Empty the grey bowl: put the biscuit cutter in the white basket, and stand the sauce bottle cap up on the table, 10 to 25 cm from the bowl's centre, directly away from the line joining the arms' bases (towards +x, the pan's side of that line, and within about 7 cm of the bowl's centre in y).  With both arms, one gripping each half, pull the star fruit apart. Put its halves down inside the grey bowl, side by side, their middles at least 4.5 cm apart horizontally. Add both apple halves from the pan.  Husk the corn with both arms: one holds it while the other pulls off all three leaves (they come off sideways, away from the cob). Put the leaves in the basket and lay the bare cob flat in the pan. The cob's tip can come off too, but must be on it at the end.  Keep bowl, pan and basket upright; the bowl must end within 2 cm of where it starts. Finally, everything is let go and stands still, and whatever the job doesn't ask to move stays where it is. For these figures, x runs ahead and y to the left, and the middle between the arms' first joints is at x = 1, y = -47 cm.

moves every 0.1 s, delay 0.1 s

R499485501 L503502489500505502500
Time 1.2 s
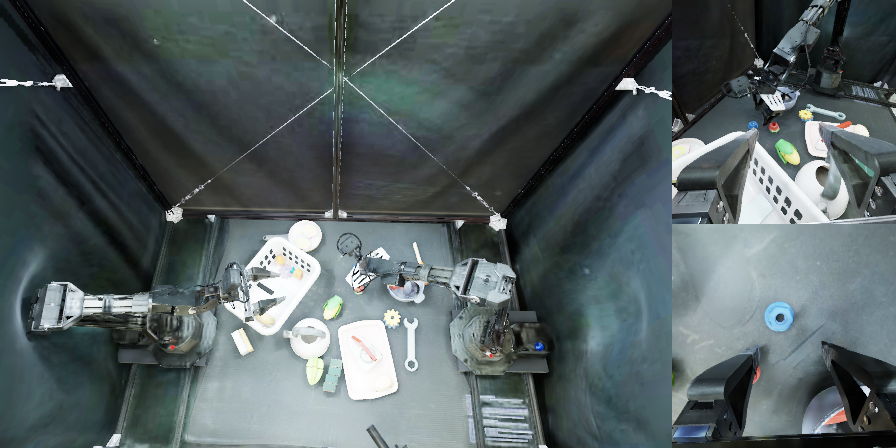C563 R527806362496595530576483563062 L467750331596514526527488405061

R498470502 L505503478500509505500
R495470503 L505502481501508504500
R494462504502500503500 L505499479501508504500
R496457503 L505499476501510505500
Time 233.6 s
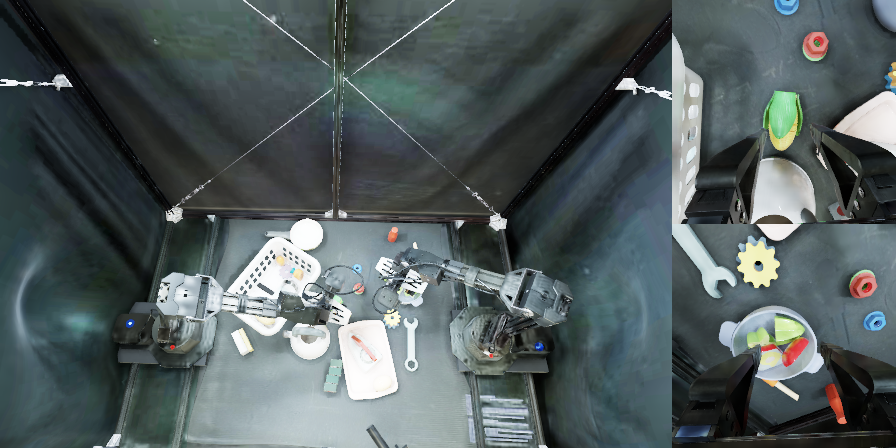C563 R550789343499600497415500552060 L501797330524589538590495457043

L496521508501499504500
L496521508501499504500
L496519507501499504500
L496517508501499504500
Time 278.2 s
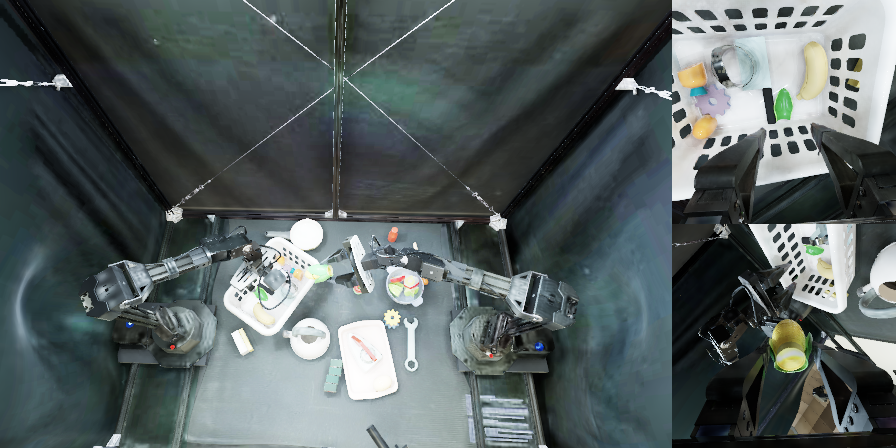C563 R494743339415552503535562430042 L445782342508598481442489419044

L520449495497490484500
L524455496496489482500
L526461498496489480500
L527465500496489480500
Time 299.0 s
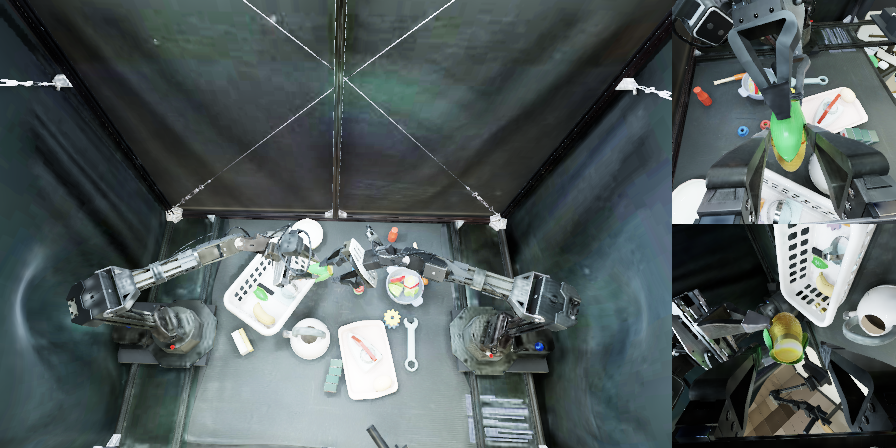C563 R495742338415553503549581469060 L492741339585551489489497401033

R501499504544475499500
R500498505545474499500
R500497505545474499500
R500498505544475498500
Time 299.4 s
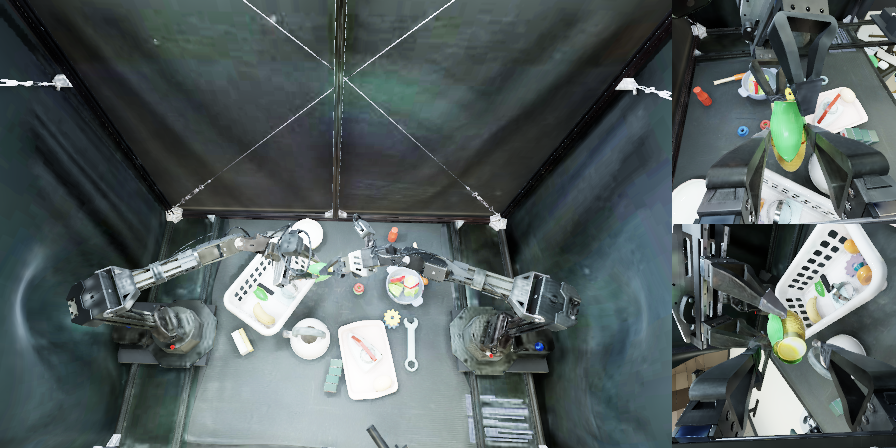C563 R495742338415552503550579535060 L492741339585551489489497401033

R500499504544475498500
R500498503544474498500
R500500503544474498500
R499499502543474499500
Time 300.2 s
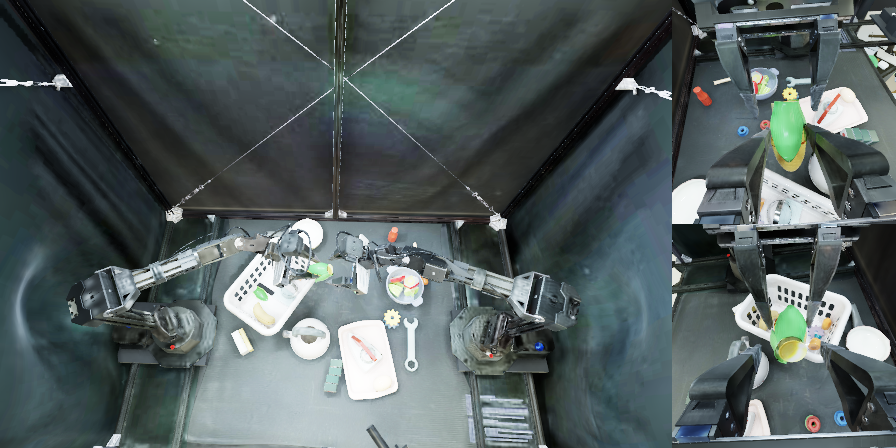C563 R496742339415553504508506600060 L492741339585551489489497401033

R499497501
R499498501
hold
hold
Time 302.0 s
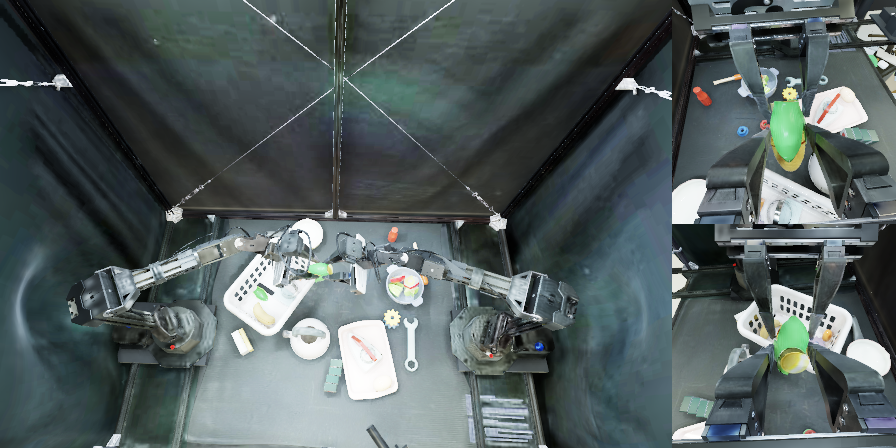C563 R493740339412547502504503600033 L492741339585551489489497401033

R501509502
R502509503
R502509503
R502509503
R502509502
R502509503
R501509502
R501509501
R501508501
R501509502
R501509502
R501507502
R501507501
R501507501499500498521
R501507501499500498521
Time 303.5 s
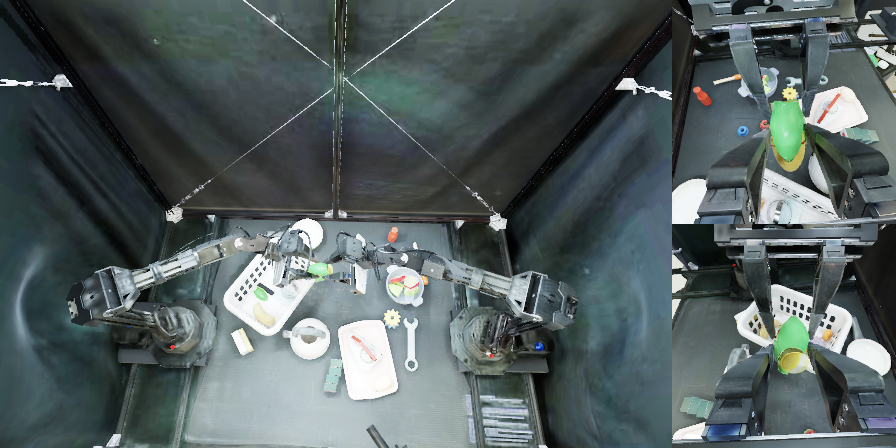C563 R493741339412547502504503600034 L492741339585551489489497401033

R501508501499500498519
R501504501
R501503501
R501503501
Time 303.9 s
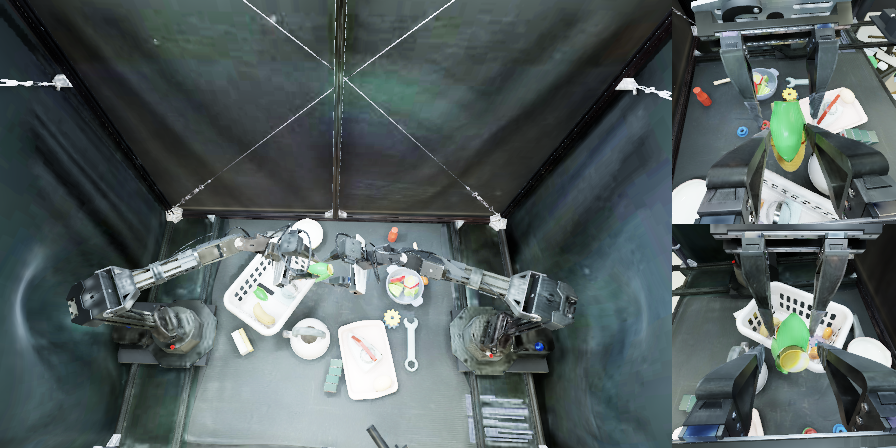C563 R493742339413549502504503600053 L492741339585551489489497401033

R501503501
R502506502
R503509502
R502507503
R501505503
R501502503
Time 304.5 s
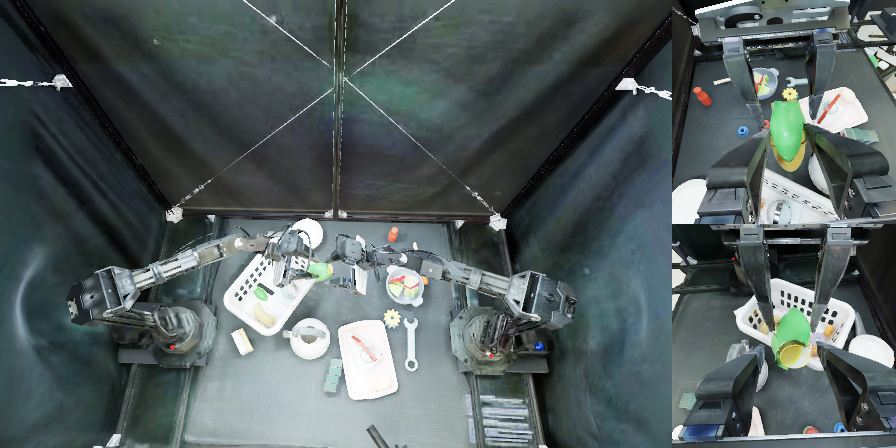C563 R494744339413549501504504600053 L492741339585551489489497401033

R501501503
R501501503
R501501503
R501501503
R501501503
R501501503
R501500503
R501501502
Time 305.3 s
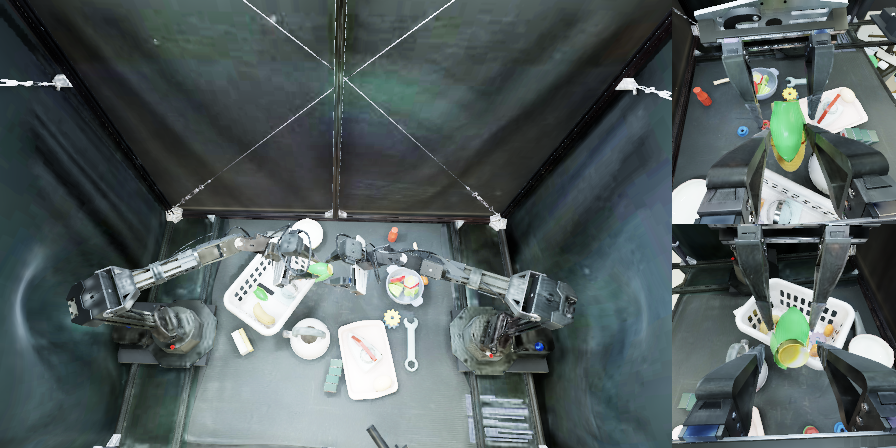C563 R494744339413549502504504600053 L492741339585551489489497401033

R500500502
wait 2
R500499501
R499497501
R499497501
R499497501
R499496501
R499495501
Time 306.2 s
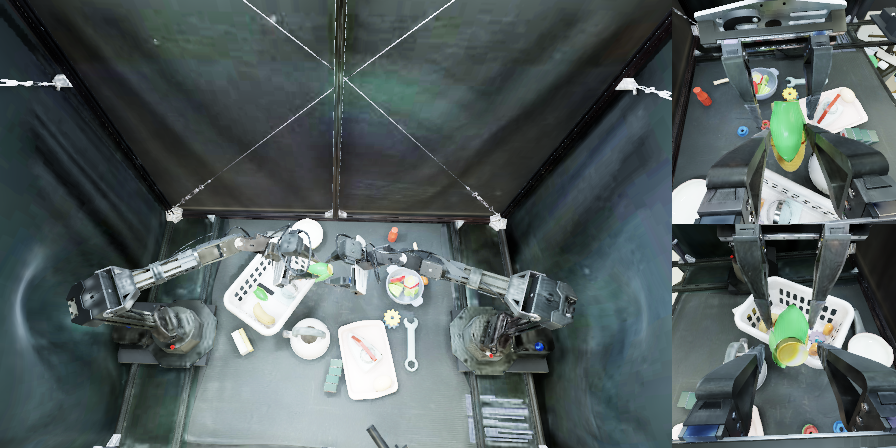C563 R494744339413550502504504600053 L492741339585551489489497401033

R498495501500500501460
R498495501500500501460
R499495502500501502460
R499495502500501501463
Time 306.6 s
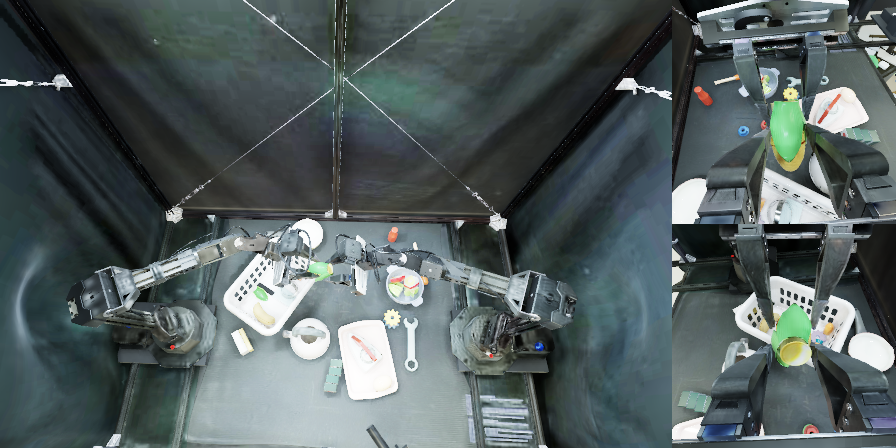C563 R494744339413550501504504600037 L492741339585551489489497401033

R499496502500501501463
R499495502501500501463
R498496502
R499496502
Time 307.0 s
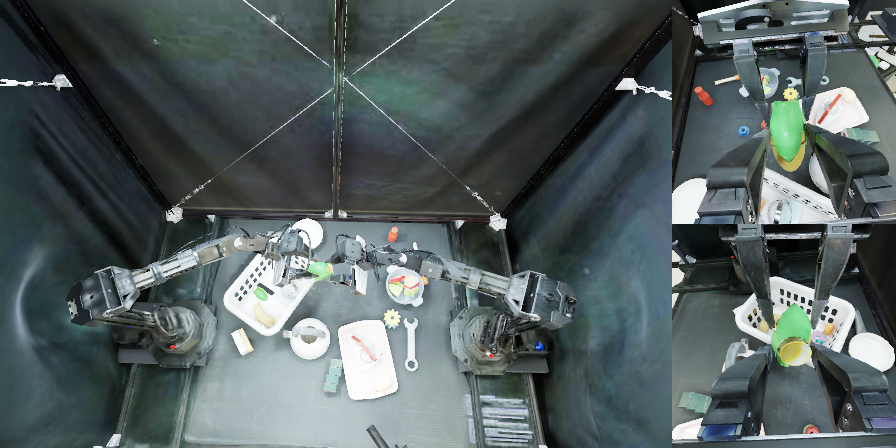C563 R494744339413550501504504600037 L492741339585551489489497401033

R499496502
R499495502
R499496502
R499496502
R499495502
R499496502
R499496502
R499496502
R499496502
R499496502
R499496502
R499496502
R499496502
R499496502
R499496502
R499496502500501501514
R499496502500501501513
R499496502500501501511
L499500502
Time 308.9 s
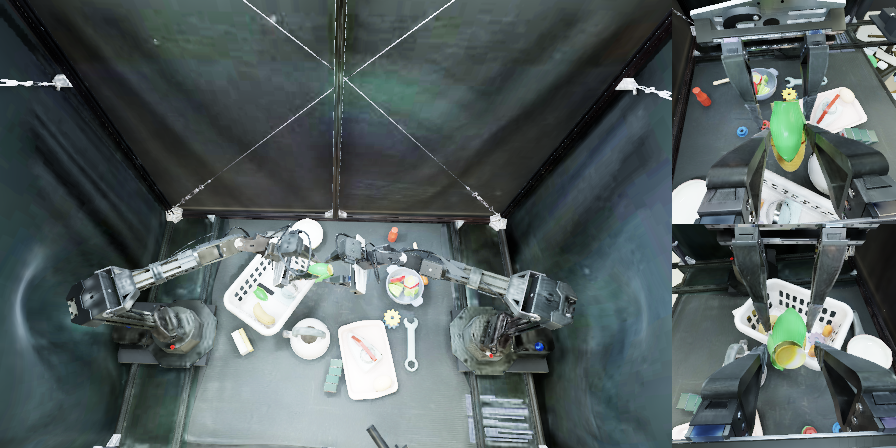C563 R494744339413549502504503600047 L492741339585551488488497401033

L499500502
L499500502
L499501502
R500499500 L499501502
R500497500 L499501502
R499496501 L499501502
R500497500 L499501502
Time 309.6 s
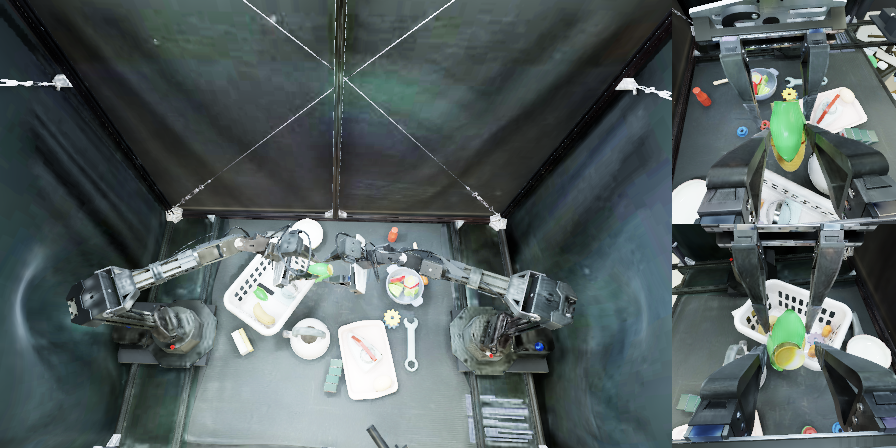C563 R493743340413549502505503600048 L492741339585551488488497401033

L499501502
L499501502
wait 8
R500500498
R499500495
R500500495
R499500495
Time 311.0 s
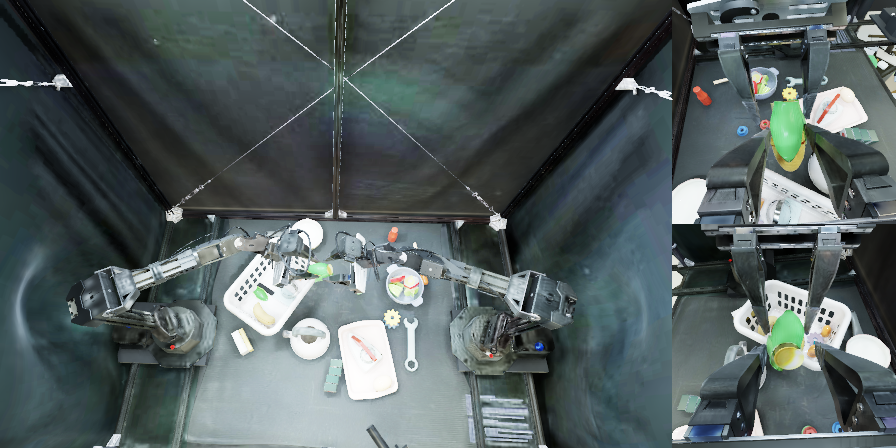C563 R494743340413549503505504600048 L492741339585551489489497401033

R500500495500499500460
R500500495500499500460
R500500497500499500464 L501499498
R500500497500499500465 L501499498
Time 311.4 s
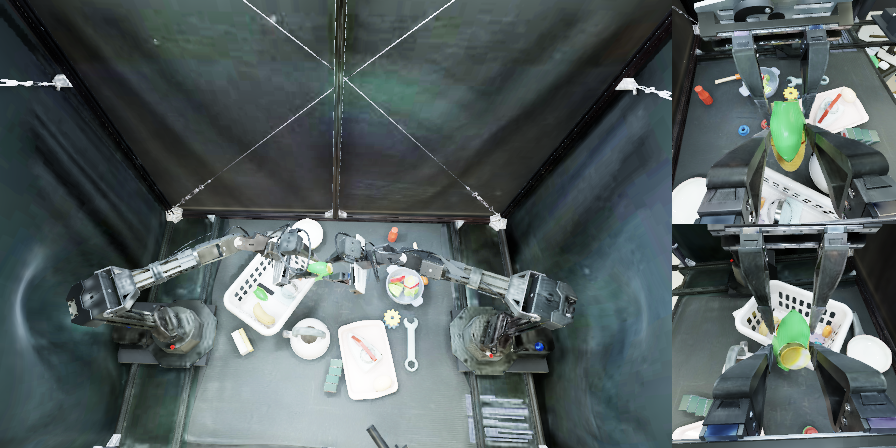C563 R493743339413549502505504600035 L491741340585551489489497401033

R500500498501499500465 L501499498
R500500498500499500465
R500500498
R500500498
R500500498
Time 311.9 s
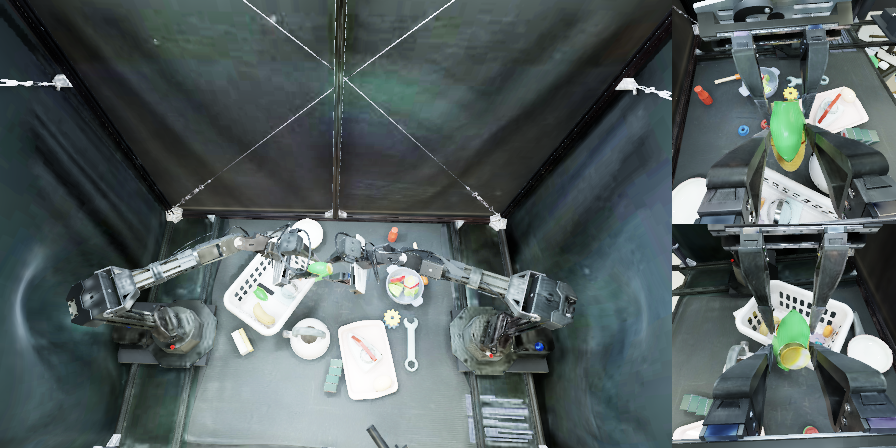C563 R493743339413549502505504600035 L491741339585551489489497401033

R500500498
hold
L500494500
L499488501
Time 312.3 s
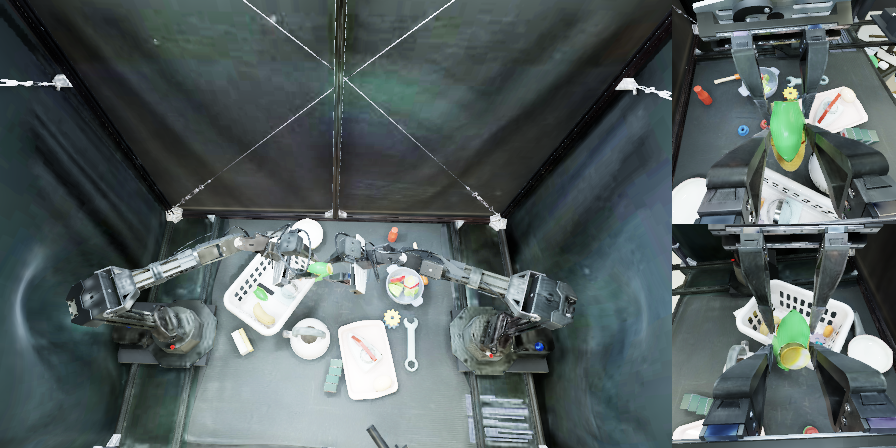C563 R493743339413549502504504600035 L491741339585551489489497401033

L498483503
L498478504
R501503501 L497474504
R501506501 L495469506
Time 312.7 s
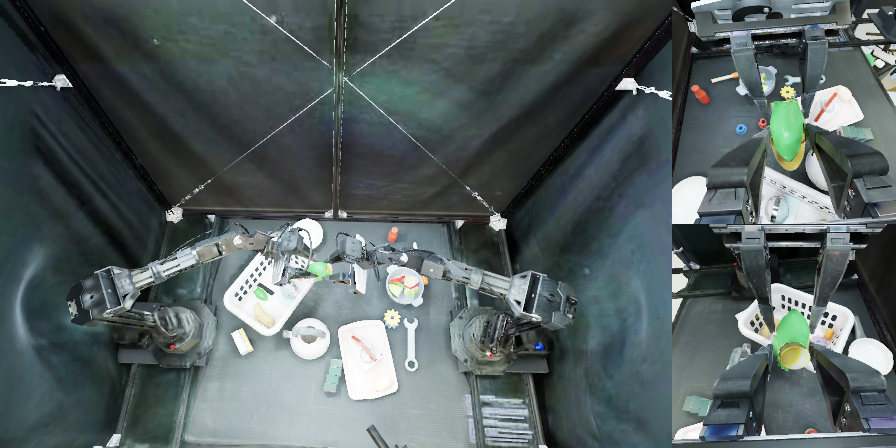C563 R493740338412548501504504600035 L491739339584553487488495401033

R501509501 L491464507501499496490
R501511501 L488459508502499496490
R501509501 L488469508501499498504
R501508501 L489476507
